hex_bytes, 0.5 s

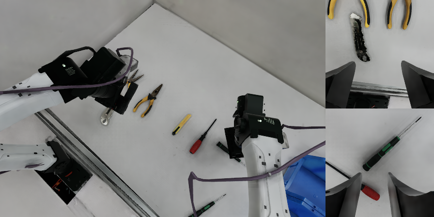R 223 684 142, 31 95 5, 8 3 -100, 44. L -160 620 277, 20 91 36, 86 1 -51, 78. Camera 759, -1 93 37, 100 1 0

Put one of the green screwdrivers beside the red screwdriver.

8167EB8237096E7C5484F800800800800800800219
